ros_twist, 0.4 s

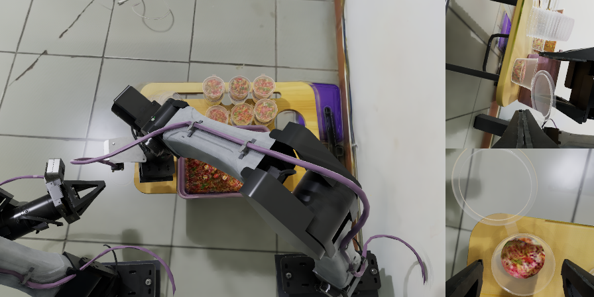R 246 147 45, -6 37 -93, 99 12 -1, 62. L 201 256 38, 46 -85 -25, 23 -15 96, 0. Camera 60 1 727, 30 -3 -95, -4 -100 2

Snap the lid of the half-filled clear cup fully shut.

right_twist: {linear: {x: 0.003, y: -0.002, z: -0.001}, angular: {x: 0.00, y: 0.00, z: 0.00}}
right_gripper: {position: 0.063}
left_twist: {linear: {x: 0.001, y: 0.000, z: 0.000}, angular: {x: 0.00, y: 0.00, z: 0.00}}
left_gripper: {position: 0.000}
